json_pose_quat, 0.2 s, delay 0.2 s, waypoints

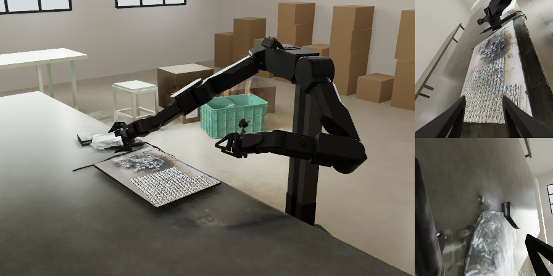R 722 -340 58, 75 -46 -47, 15 -58 80, 99. L 393 198 181, 65 -70 -28, -67 -37 -64, 46. Camera 991 1683 803, -32 -88 -34, -94 34 0
{"right": {"position": [0.722, -0.340, 0.058], "rotation": [0.384, 0.821, 0.252, 0.340], "gripper": 0.099}, "left": {"position": [0.393, 0.198, 0.181], "rotation": [0.029, 0.572, -0.558, 0.600], "gripper": 0.046}}

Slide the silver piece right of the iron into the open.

{"right": {"position": [0.718, -0.337, 0.052], "rotation": [0.385, 0.818, 0.259, 0.340], "gripper": 0.100}, "left": {"position": [0.394, 0.197, 0.181], "rotation": [0.028, 0.571, -0.559, 0.600]}}
